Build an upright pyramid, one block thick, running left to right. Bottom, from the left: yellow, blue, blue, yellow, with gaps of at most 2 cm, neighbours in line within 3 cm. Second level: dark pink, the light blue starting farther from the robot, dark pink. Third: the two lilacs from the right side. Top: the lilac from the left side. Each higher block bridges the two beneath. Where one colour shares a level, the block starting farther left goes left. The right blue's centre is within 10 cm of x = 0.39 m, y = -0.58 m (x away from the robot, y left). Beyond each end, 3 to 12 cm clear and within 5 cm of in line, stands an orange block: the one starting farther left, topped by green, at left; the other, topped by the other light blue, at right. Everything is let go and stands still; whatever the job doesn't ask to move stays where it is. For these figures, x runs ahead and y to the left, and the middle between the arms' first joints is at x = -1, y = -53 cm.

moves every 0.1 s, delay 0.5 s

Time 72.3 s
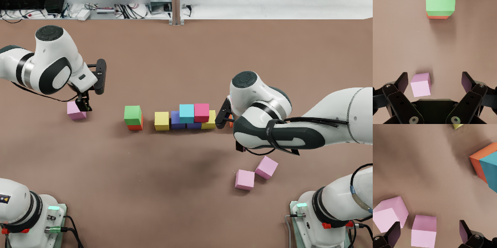C565 R563747339523596486549501587088e613610279 L410730379500600500502500400088e365609281

R511515491501502504500
R505507494501502504500
R501503495500502504500
R499501496500501504500
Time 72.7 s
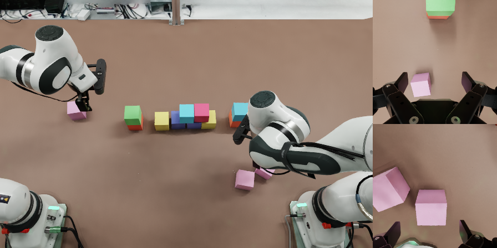C565 R578753326526595484555499583088e618611268 L410730379500600500502500400088e365609281

R500501496500501503500
R500501496500501503500
R500501496500501503500
R500501496500501503500
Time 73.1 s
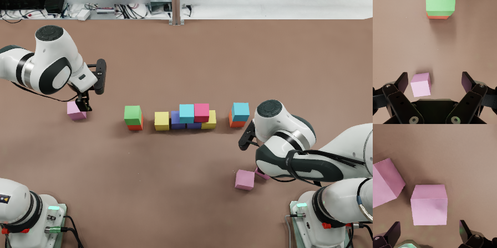C565 R581757325526595485556498583088e619611267 L410730379500600500502500400088e365609281

R500501496500501503500
R500501496500501503500
R501500496
R502500497
R503498499
R502497501
R502497501
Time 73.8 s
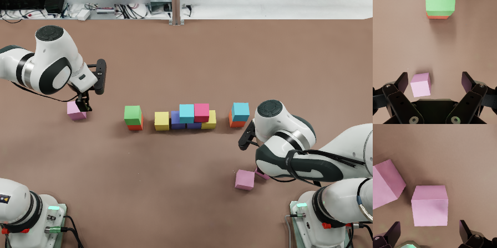C565 R580757324524596484557499582088e619611267 L410730379500600500502500400088e365609281

R502497502
R502509503500500501500 L483502504500499500500
R502522504500501501500 L466504507500498500500
R502532503 L441506512500496500500
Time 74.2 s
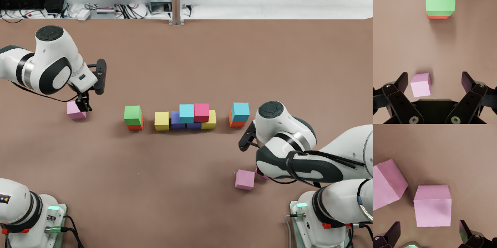C565 R580758323524596484557500582088e618611268 L410730379500600500502500400088e365609281

R501539501 L424509514500495501500
R500535499497501499500 L413509514500494501500
R499530499497501499500 L410509513501494502500
R498521499497500499460 L409508512501493503500
R498513500498500499460 L411508512501493503500
R497508501499500498460 L412509513501493503500
